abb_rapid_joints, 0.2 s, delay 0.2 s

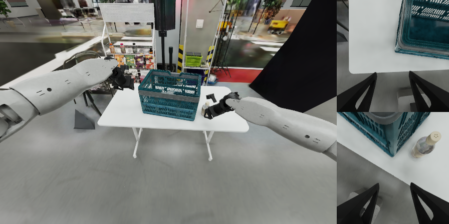R joints -65 -52 77 91 -92 -53 -19, 696 -208 170, 42 24 -87, 45 -89 -2, 65. L joints 89 49 -92 -73 120 54 -33, 800 312 298, 46 -8 -88, -9 -99 4, 68. Torso joints -310. Base. Camera 157 58 715, 72 0 -70, 0 -100 0
T_ROB_R: MoveAbsJ [-64.9,-52.1,76.5,91.4,-91.7,-53.1,-18.5], vmax, fine, tool0;
T_ROB_R: g_MoveTo 65.4;
T_ROB_L: MoveAbsJ [88.7,49.1,-91.9,-73.4,120.5,53.6,-32.6], vmax, fine, tool0;
T_ROB_L: g_MoveTo 68.0;
Set_torso [-310.0];
Set_base [0.0,0.0,0.0];

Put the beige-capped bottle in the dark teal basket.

T_ROB_R: MoveAbsJ [-70.6,-52.4,83.2,91.3,-93.1,-51.3,-17.8], vmax, fine, tool0;
T_ROB_R: g_MoveTo 65.3;
T_ROB_L: MoveAbsJ [95.4,47.3,-97.6,-71.1,123.1,53.8,-32.7], vmax, fine, tool0;
T_ROB_L: g_MoveTo 67.4;
